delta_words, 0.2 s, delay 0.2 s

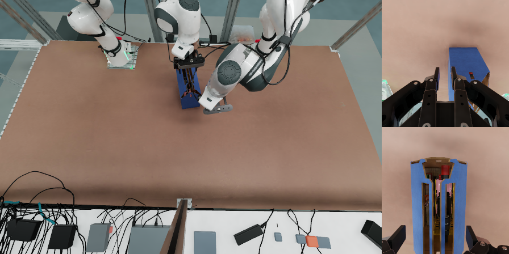R -13 686 559, -2 100 1, -99 -1 -17, 89. L 98 692 382, -5 96 26, -99 0 -17, 24. Camera 932, 1 95 32, 100 -1 0

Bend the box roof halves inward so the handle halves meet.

R right 1 down 36 tipright 1 close 21 L tipaway 0 open 1
